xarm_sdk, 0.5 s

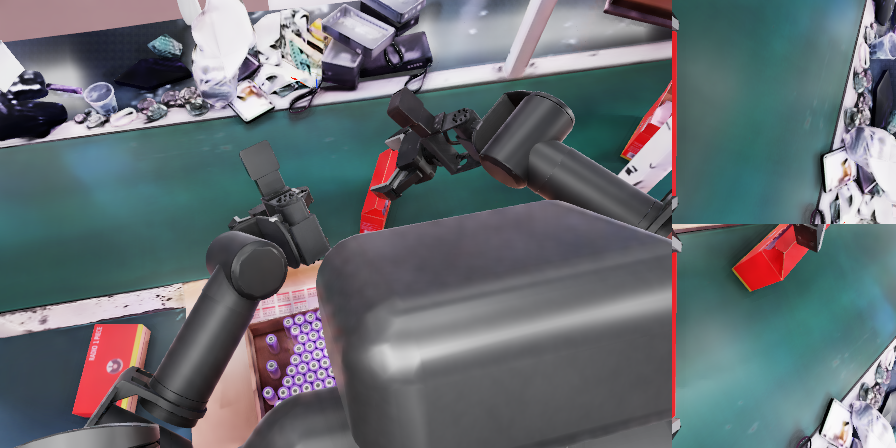R 523 -91 122, 31 64 -71, 90 -44 -1, 106. L 480 125 119, 66 25 -71, 36 -93 0, 106. Camera 16 78 852, 48 -9 -87, -18 -98 0
right.set_servo_cartesian([523.3, -91.4, 122.2, -179.2, -45.2, 63.1])
right.set_gripper_position(847)
left.set_servo_cartesian([480.1, 125.4, 119.1, 179.9, -44.7, 21.3])
left.set_gripper_position(848)

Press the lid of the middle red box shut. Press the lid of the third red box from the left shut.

right.set_servo_cartesian([524.5, -87.4, 105.2, -179.5, -45.1, 63.5])
right.set_gripper_position(850)
left.set_servo_cartesian([484.6, 126.9, 102.5, 179.8, -44.7, 21.5])
left.set_gripper_position(847)
